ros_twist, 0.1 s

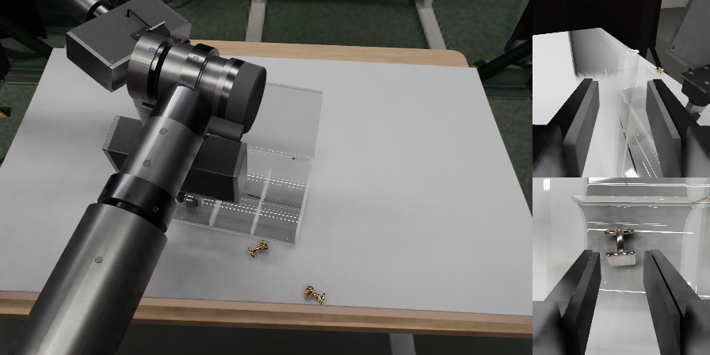R 505 88 38, 13 27 -95, 77 -64 -7, 20. L 558 177 143, 41 -88 -25, -89 -44 8, 23. Camera 380 -334 585, 32 56 -76, 88 -48 2

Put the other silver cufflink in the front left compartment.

right_twist: {linear: {x: 0.007, y: 0.002, z: 0.048}, angular: {x: 0.00, y: 0.00, z: 0.00}}
right_gripper: {position: 0.020}
left_twist: {linear: {x: 0.000, y: 0.000, z: 0.000}, angular: {x: 0.00, y: 0.00, z: 0.00}}
left_gripper: {position: 0.022}
